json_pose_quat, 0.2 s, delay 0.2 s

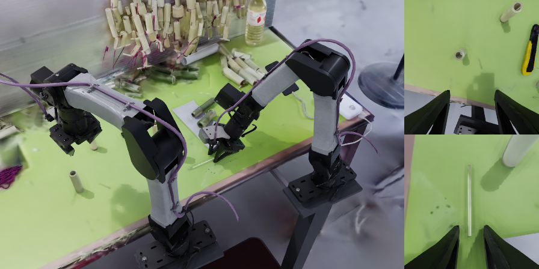R 232 2 14, -2 61 -79, 100 4 0, 28. L 280 369 206, 17 6 -98, 34 -94 0, 52. Camera -454 382 1014, 59 -29 -75, -44 -90 0
{"right": {"position": [0.232, 0.002, 0.014], "rotation": [0.233, -0.658, -0.681, -0.223], "gripper": 0.028}, "left": {"position": [0.280, 0.369, 0.206], "rotation": [0.015, -0.981, -0.172, -0.088], "gripper": 0.052}}

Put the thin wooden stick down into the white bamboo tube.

{"right": {"position": [0.231, 0.005, 0.011], "rotation": [0.235, -0.658, -0.680, -0.223], "gripper": 0.026}, "left": {"rotation": [0.016, -0.981, -0.172, -0.088], "gripper": 0.053}}
